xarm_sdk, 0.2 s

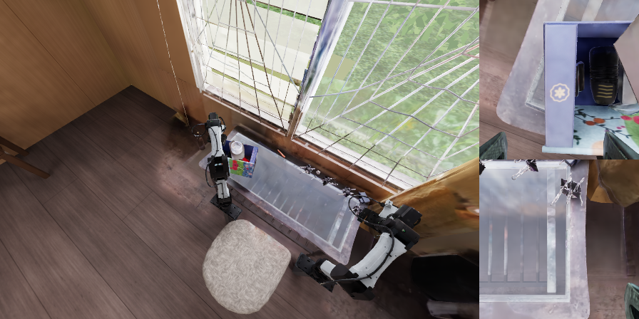R 278 -352 302, 47 1 -88, 2 -100 0, 98. L 256 559 213, 19 16 -97, 35 -93 -8, 66. Camera -238 33 1156, 43 30 -85, 58 -81 0
right.set_servo_cartesian([277.5, -352.2, 301.6, 179.8, -27.8, 1.5])
right.set_gripper_position(850)
left.set_servo_cartesian([256.0, 558.7, 213.1, -175.1, -13.4, 19.4])
left.set_gripper_position(567)

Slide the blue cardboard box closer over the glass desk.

left.set_servo_cartesian([255.3, 558.7, 205.1, -175.9, -12.0, 19.5])
left.set_gripper_position(560)
